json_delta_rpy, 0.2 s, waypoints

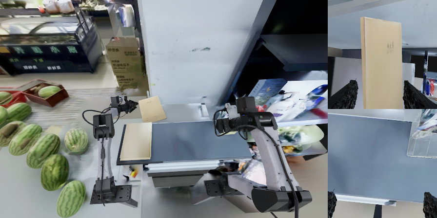R 248 -309 266, 45 4 -89, 8 -100 0, 88. L 631 226 12, 51 -76 -40, 6 -43 90, 49. Camera -115 36 885, 62 -4 -78, -5 -100 0

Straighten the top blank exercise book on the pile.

{"right": {"position": {"x": 0.1, "y": 0.0, "z": 0.1}, "grip": 0.95}, "left": {"position": {"x": -4.9, "y": -5.2, "z": -13.6}, "rotation": {"roll": -1.7, "pitch": 2.6, "yaw": -1.0}}}
